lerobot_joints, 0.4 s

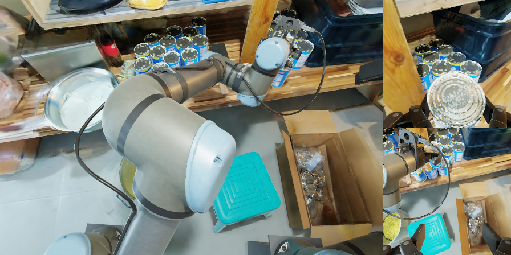R joints -73 -55 -112 -78 84 16, 376 -359 415, 45 1 -89, -2 -100 -2, 87. L joints -122 -136 -76 -3 93 -2, 713 -285 205, 73 -41 -55, -48 -88 0, 74. Camera 80 -4 763, 45 6 -89, 6 -100 -4
{"right_j1.pos": -72.9, "right_j2.pos": -55.3, "right_j3.pos": -111.9, "right_j4.pos": -77.9, "right_j5.pos": 83.8, "right_j6.pos": 16.2, "right_grip.pos": 100, "left_j1.pos": -122.1, "left_j2.pos": -135.5, "left_j3.pos": -75.7, "left_j4.pos": -3.5, "left_j5.pos": 93.4, "left_j6.pos": -1.9, "left_grip.pos": 85}

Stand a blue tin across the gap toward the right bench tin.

{"right_j1.pos": -72.9, "right_j2.pos": -55.3, "right_j3.pos": -111.9, "right_j4.pos": -77.9, "right_j5.pos": 83.8, "right_j6.pos": 16.2, "right_grip.pos": 100, "left_j1.pos": -122.1, "left_j2.pos": -136.2, "left_j3.pos": -76.1, "left_j4.pos": -2.4, "left_j5.pos": 93.5, "left_j6.pos": -2.0, "left_grip.pos": 100}
